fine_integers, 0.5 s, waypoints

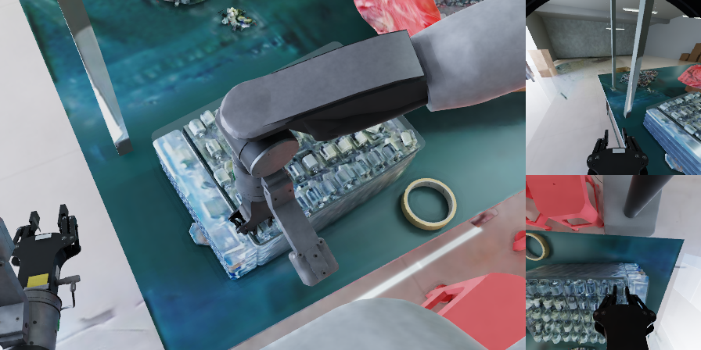R 330 -109 131, 0 0 -100, 0 100 0, 18. L 469 151 181, 88 -29 -37, -31 -95 0, 33. Camera 100 19 841, 38 -22 -90, -50 -87 0
32985,-10917,13056,-58,31400,22,1812,46873,15131,18099,24331,-3927,16508,3332

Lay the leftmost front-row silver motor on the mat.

30753,-10783,15556,-225,31400,94,1048,46845,15160,18026,24360,-3907,16504,3438
